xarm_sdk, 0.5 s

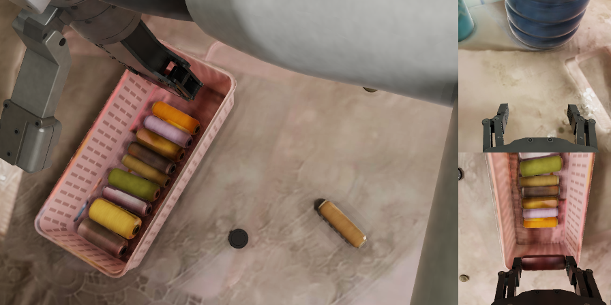R 364 52 97, 0 0 -100, 32 95 0, 55. L 257 438 240, 74 -30 -60, -36 -93 1, 72. Camera 187 -178 692, 18 24 -95, 20 -96 -20
right.set_servo_cartesian([363.8, 52.1, 97.2, -179.8, 0.1, 161.4])
right.set_gripper_position(642)
left.set_servo_cartesian([257.4, 437.9, 239.7, 178.6, -53.2, -20.1])
left.set_gripper_position(849)

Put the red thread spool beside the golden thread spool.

right.set_servo_cartesian([364.5, 50.6, 35.2, -179.6, 0.0, 161.4])
right.set_gripper_position(566)
left.set_gripper_position(850)
